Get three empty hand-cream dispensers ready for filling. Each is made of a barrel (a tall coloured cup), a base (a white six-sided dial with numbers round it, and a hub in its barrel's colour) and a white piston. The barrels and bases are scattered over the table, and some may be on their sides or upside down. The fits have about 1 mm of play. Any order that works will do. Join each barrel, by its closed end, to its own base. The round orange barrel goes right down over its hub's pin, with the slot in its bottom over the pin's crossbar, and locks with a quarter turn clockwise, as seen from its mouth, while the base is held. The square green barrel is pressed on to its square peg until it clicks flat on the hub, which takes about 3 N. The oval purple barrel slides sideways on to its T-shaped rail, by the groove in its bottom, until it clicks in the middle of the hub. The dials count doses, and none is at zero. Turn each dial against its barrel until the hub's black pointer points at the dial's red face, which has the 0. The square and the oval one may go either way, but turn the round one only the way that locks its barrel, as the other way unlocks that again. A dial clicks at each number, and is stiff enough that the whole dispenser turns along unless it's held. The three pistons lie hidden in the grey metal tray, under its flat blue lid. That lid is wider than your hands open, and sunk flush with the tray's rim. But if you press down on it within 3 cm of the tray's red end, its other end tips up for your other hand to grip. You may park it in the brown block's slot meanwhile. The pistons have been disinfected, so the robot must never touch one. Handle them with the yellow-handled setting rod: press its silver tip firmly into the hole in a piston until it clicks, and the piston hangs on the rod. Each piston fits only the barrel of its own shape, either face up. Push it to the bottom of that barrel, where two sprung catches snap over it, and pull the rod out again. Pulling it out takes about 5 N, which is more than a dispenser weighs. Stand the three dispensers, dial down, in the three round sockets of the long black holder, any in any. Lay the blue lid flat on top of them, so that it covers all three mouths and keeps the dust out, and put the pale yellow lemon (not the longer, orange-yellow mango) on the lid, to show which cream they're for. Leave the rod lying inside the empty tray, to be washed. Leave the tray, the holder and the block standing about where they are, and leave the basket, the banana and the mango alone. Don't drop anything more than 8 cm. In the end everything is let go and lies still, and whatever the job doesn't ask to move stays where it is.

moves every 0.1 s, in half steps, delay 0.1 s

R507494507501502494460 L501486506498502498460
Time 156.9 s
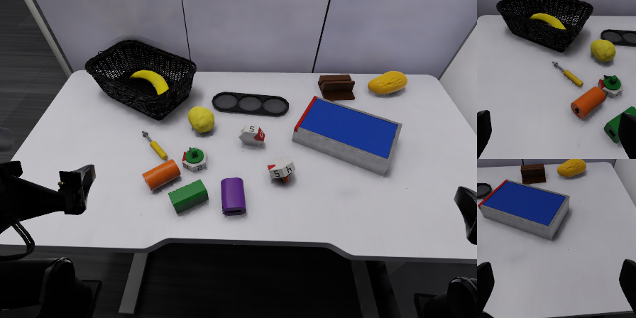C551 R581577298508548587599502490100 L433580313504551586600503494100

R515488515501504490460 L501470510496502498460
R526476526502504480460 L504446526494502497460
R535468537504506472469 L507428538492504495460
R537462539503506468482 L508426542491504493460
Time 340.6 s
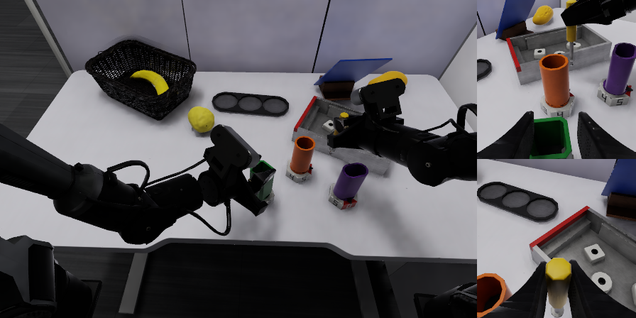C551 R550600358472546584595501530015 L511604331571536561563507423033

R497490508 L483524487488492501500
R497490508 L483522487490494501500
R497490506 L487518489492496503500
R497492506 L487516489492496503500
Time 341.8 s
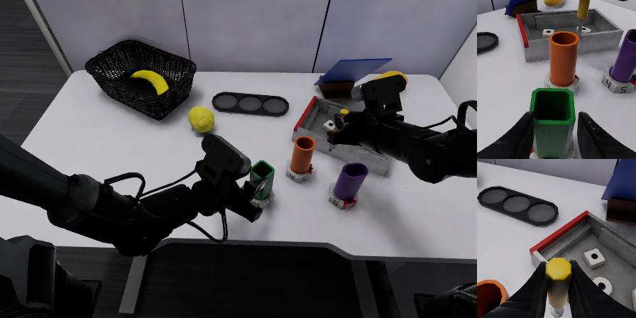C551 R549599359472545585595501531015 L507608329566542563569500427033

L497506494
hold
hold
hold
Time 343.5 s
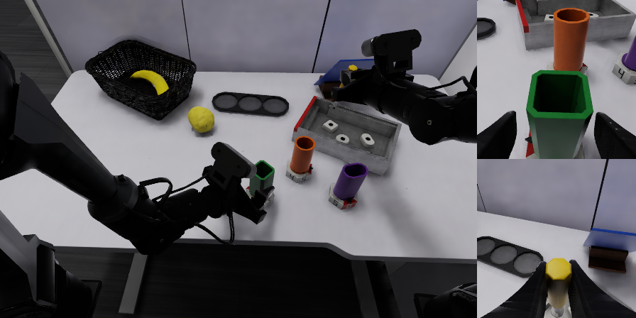C551 R552583374478532592597500523015 L510618334565544563569501428060

R525564562482514498490 L515506511
R525564552484512497490 L513500507
R522558540488508499490 L511496507
R519550533490508499490 L508496505
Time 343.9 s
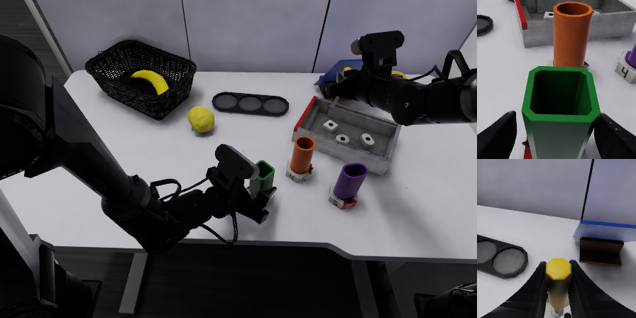C551 R555591382484540590598500518015 L511619334565543563569500428060

R516542527492506499490 L508496505
R510524519 L508496505
R509522513 L508496503
R509522511 L506498503
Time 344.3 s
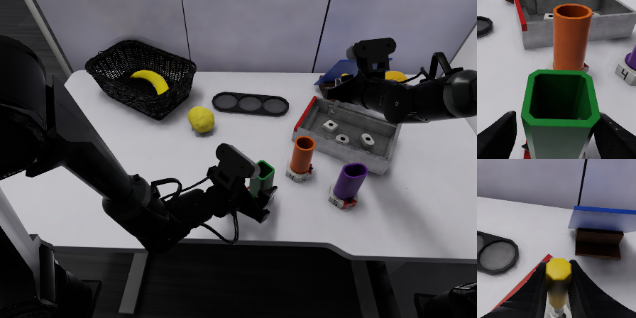C551 R557597386486544589599500516015 L511619335565543563569500428060

R509524511498504502490
R509520511
R507518511
R507516509
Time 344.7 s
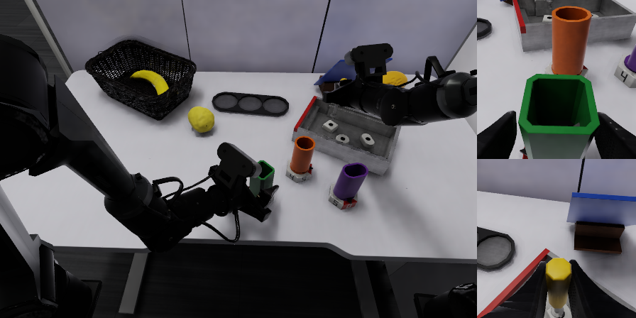C551 R557601387487546588599500515015 L512619335566542562569500427060

R505514508
R504510506
R504506504
R504506502
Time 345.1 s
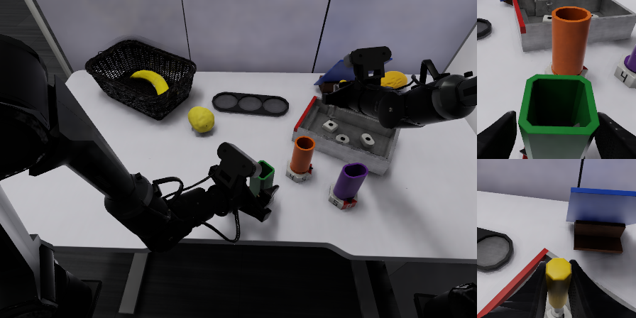C551 R557602387487545588599500515015 L512619335566542562569500427060

R504506502
R504506502
R504506502
R504506502
R504504500
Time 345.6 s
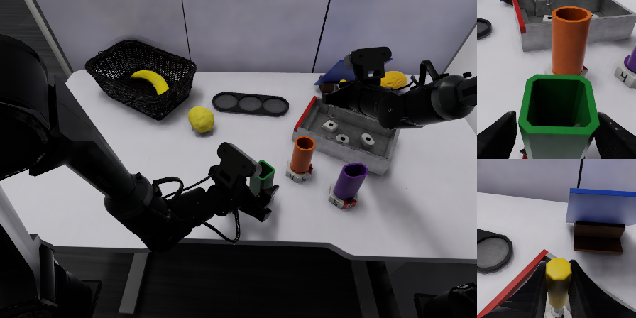C551 R558602388487544589599501514015 L512619335566542562569500428060

R502504498
hold
R502504498
R502504498
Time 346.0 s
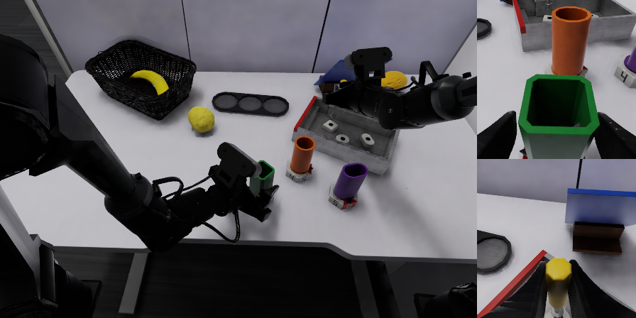C551 R558603388487544589599501514015 L512619335566542562569500428060

hold
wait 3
R500502500
R500504500
R502508498
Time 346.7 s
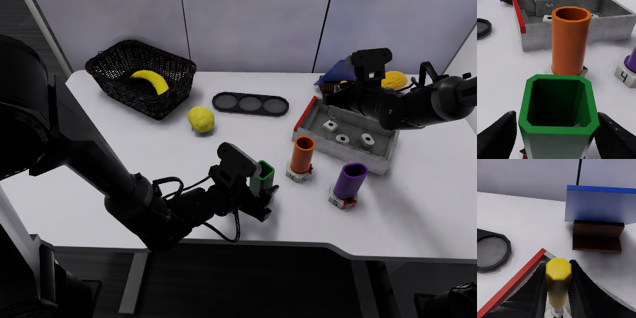C551 R558603388487544589599501514015 L512619335566542562569500428060

R502510498
R502512500
R500514500
R500514500
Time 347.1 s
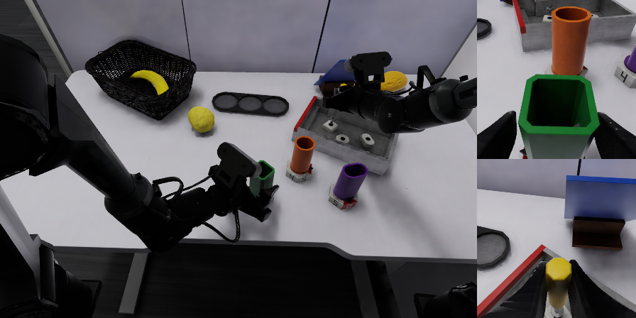C551 R558605387487545589599501514015 L512619335566542562569500428060

R500516500
R500512500
R498512500
R498514500
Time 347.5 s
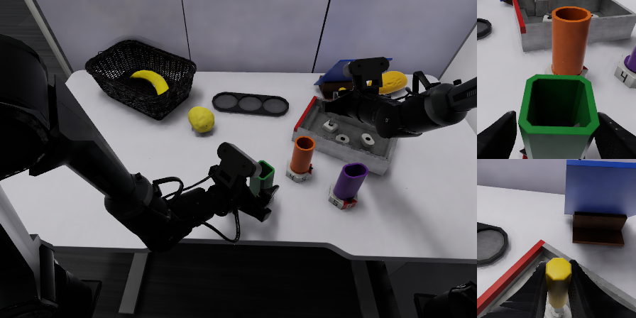C551 R559608387487545589599501514015 L512619335566542562569500428060

R496512500
R496516496
R497522492
R497524492
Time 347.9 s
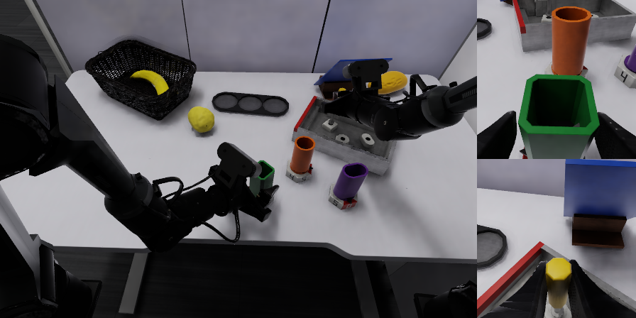C551 R559608388487542590599501514015 L512619335566542562569500428060

R497528490494498499490
R495530488492498499490
R497530488490498499490
R497530488490500499490
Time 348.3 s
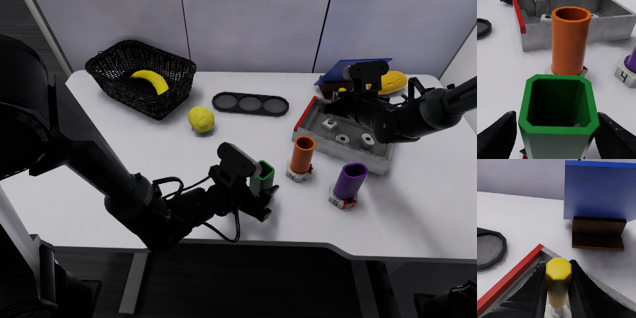C551 R559608388487540591599501514015 L512619335566542562569500428060

R497530488490500497490
R497530488490498497490
R499530488490500499490
R499530488490500499490
R497528488490500499490
R499524490492500499490
R499516492494500499490
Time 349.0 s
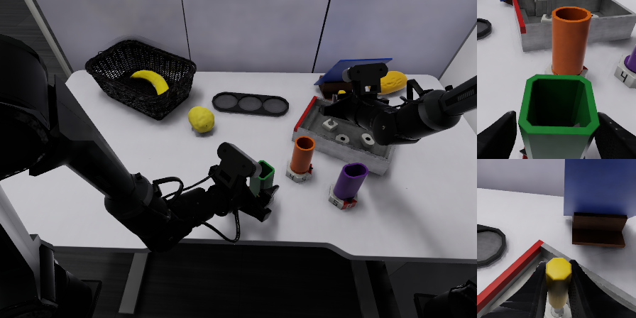C551 R559609388487541590599501513015 L512619335566542562569500428060

R499514492494500499490
R501506494494500499490 L500500500500500498460
R501496494494500499490 L500500500500500498460
R502474496494500499490 L500498500500500500460
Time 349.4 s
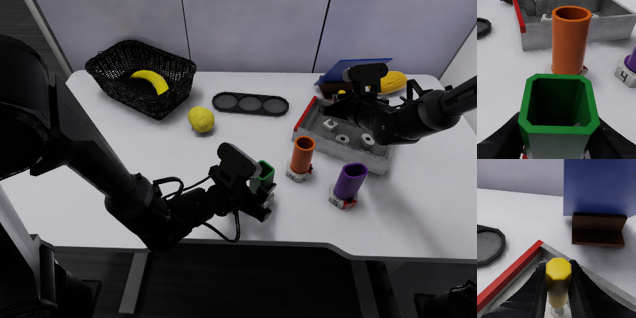C551 R559609388488542590599501513015 L512619335566542562569500428039

R502450498 L498498500500500500462
R494424503500498500490 L498492500502500500462
R487398507508494501490 L498484500502500500462
R485394515516494503490 L498484500
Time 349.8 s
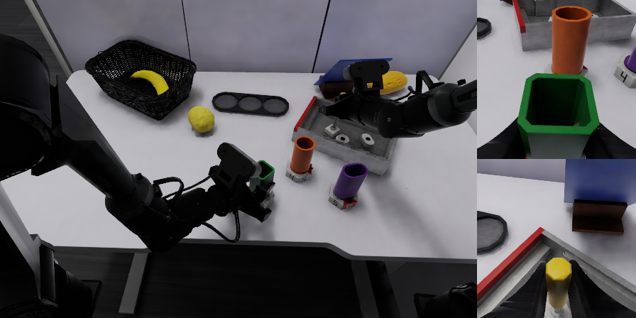C551 R559607384487551585599501514015 L512619335566542562569500427039

R473384514524490504490 L502472502
R461380509528486504490 L506458503502504498490
R458382506529486506490 L506454505504504496490
R448382500531480507490 L513450509505506494490
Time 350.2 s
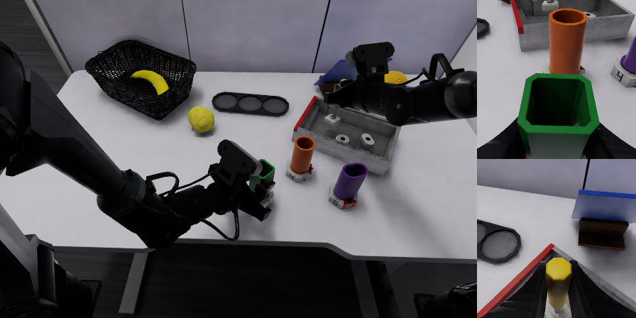C551 R555598384483547587598500519015 L512617335566544561568500427039

R441384493533478507490 L521450506507512493490
R433382488533474509490 L525446506509516493490
R430384478533472509490 L524452504509520493490
R429386472533470511490 L524458504509524491490
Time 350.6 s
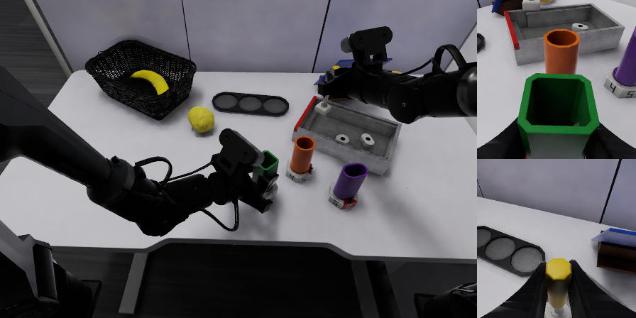C551 R547588381472539588595500530016 L514612336570542558563500423039

R427390466533468511490 L526462504509526491490
R448412474527478510490 L522468502507518491490
R447416468525476510490 L518472500505518494490
R444414459523474512490 L512478501506520496490
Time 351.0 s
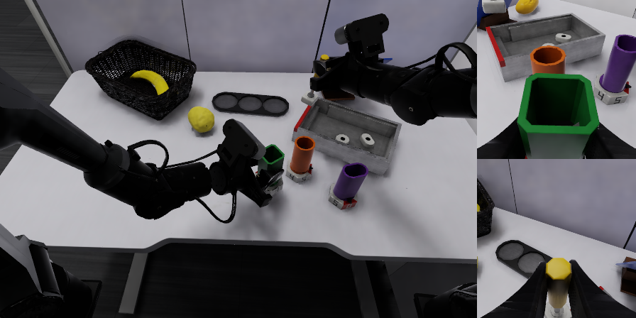C551 R538579377460531586590499543016 L517609336577539550554501416039

R433408450525468512490 L512480501506524497490
R449418462521476510490 L510482499506518497490
R450422456521474510490 L506488497504518500490
R447424444519470510490 L500494500504518502490
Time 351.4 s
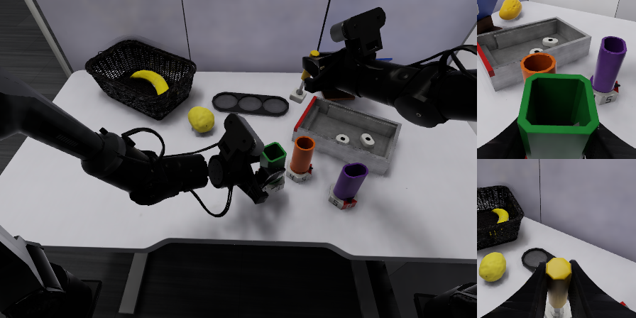C551 R530573370448525582584499554016 L517607336583538541543503410039

R438420433519466510490 L498496500504522502490
R435424423519462508490 L492502497504524504490
R439428417517462509490 L488504495503524506490
R442434415515462507490 L486504495503524508490
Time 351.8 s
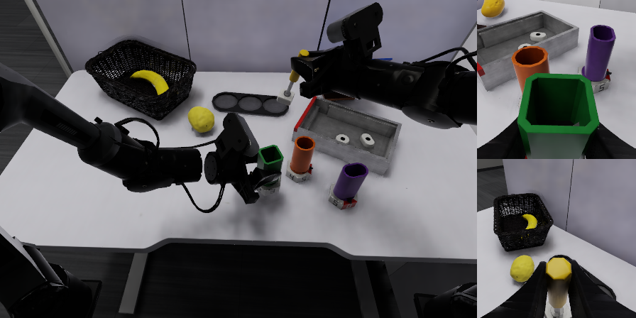C551 R521568360434521572574498568016 L515610335586542531531506405039

R446440410512462505490 L484504495503522508490
R450446406510462503490 L480508496503520508490
R454452406508462503490 L478512496501518508490
R460466403506462501490 L482510498501514508490
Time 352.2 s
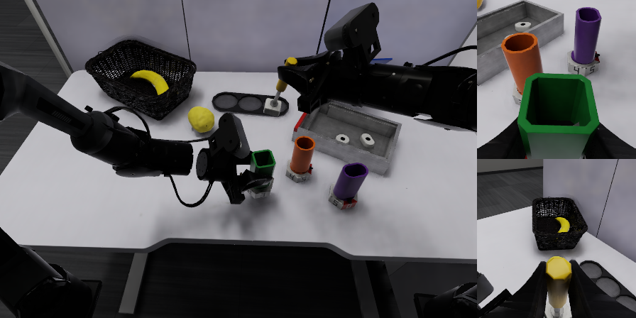C551 R514564347423521560560496580016 L511612334586547521519508402039

R464478405504464500490 L486504499500512504490
R474480426504472500490 L492500501500506502490
R479492444506478501490 L498496502
R482500457506482503490 L502492502
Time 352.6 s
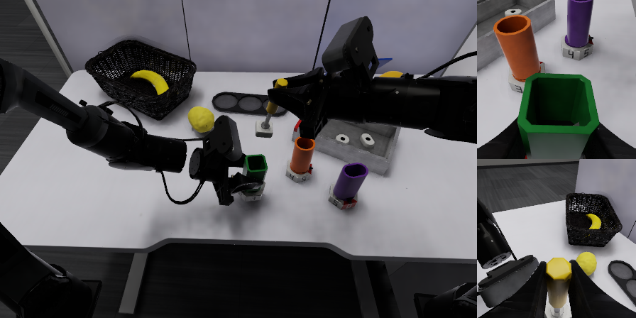C551 R510566337416525549549495587016 L508614334585550517515508401039

R485502463506484503490 L504490504
R486498477507488507490 L504490504
R489496487507492507490 L504490504
R489494493507494509490 L504490506
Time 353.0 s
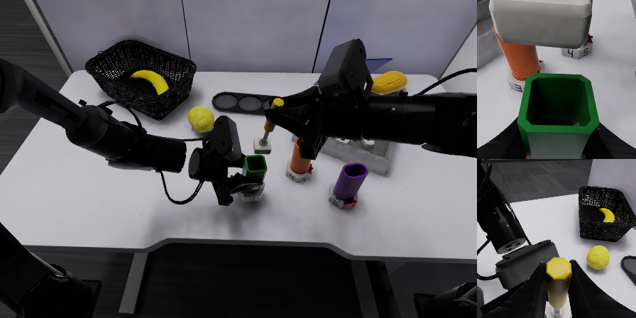C551 R509572333414527544544495590016 L508614334585550516514508401039

R490488495507496509490 L504490504
R490486495507496509490 L502492504
R490478495507494509490 L502494502
R490478495507494509490 L502494502
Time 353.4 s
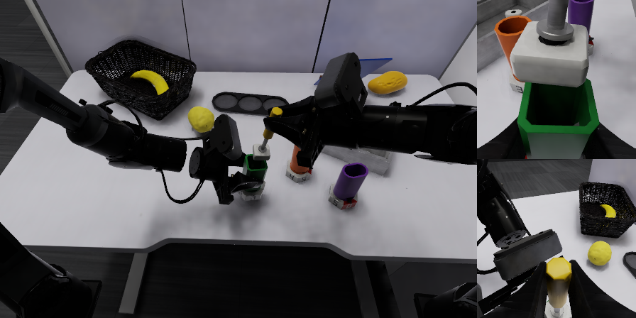C551 R509576333414527544544495590016 L509614334585549516514508401039

R490480495507494509490 L502496500
R492480495507496509490
R492476495507496509490
R492470495507496509490
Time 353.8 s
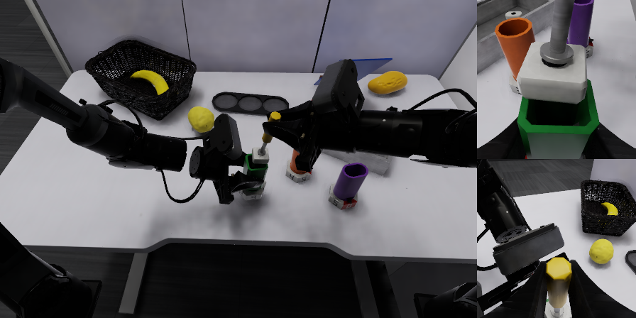C551 R509578333414527544544495590016 L509613334586549516514508401039

R492468495509496509490
R492466495507496509490
R492466495507494509490
R492470495507496507490
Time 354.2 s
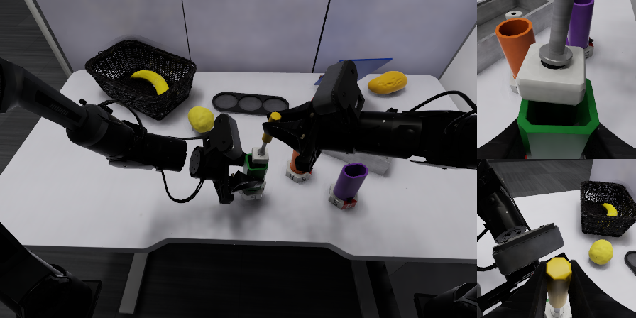C551 R508577333414526543544495590016 L509613334586549516515508401039

R494474499506498505490
R496480500504498504490
R498486502
R500492502
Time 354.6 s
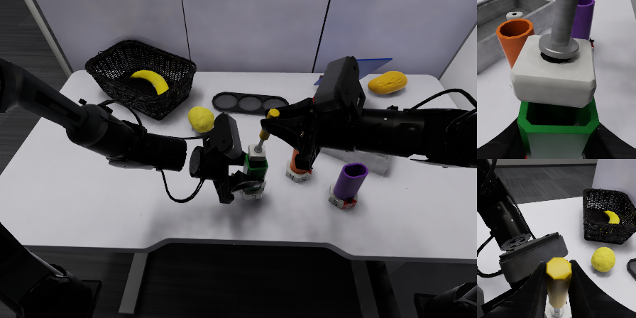C551 R507575332412523542542494590016 L509613335586549517515508401039

hold
hold
hold
hold
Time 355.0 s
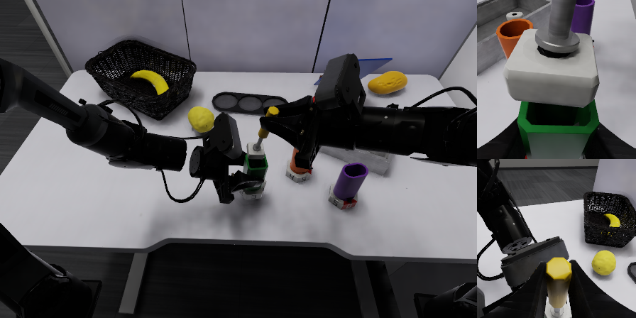C551 R507574332412522542542494591016 L509613335586549517515508401039

hold
hold
R500502502
R502506504
R501512506
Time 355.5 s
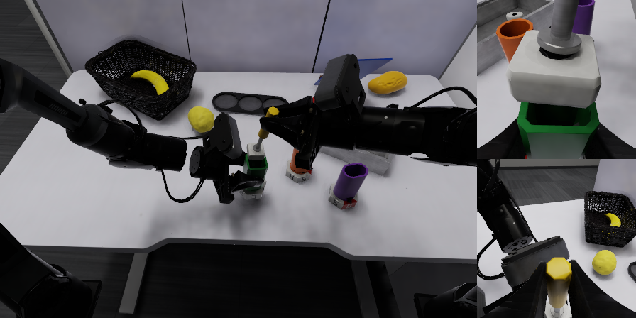C551 R507574332412522542541494591016 L509613335586549517515508401039

R499518506
R499518506
R502522504
R506524499498502498490
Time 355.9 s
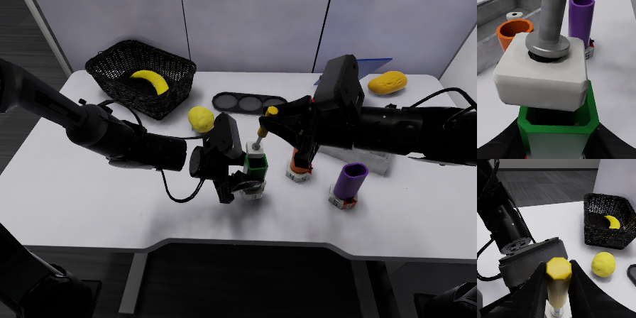C551 R507574332412521542541493591016 L509613335586549517515508401039

R508526497
R510528495
R511526493
R511526493
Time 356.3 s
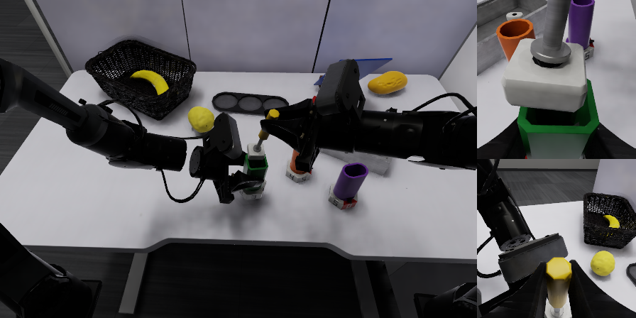C551 R508576332412521542541492591016 L509613335586549517515508401039

R507524493496500496490
R506522496496500494490
R500522498493500493490
R496524500491500489490
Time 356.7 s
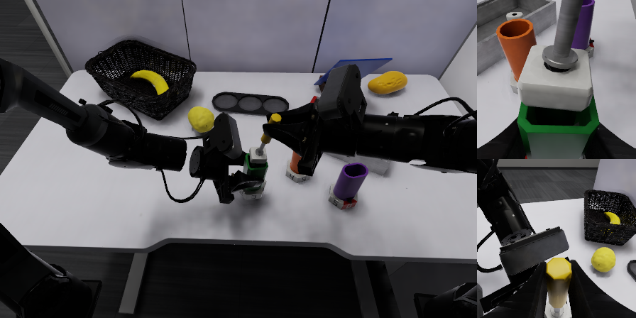C551 R508577331412522541541493591016 L509613335586549517515508401039

R492524505489502487490
R491522511489502487490
R489524509491502487490
R489526509491502487490
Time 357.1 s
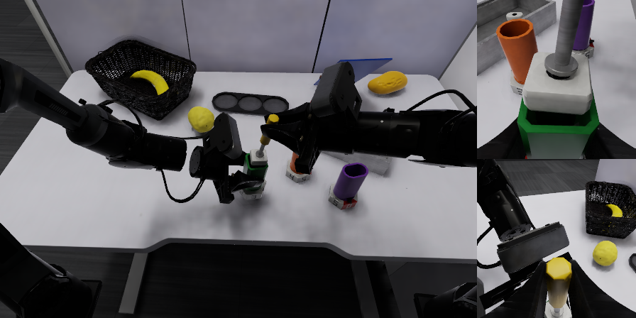C551 R508578332413527541541494591016 L509613335586549517515508401039

R493524507493502489490
R493524509493502489490
R493526509493502489490
R495526506493502491490
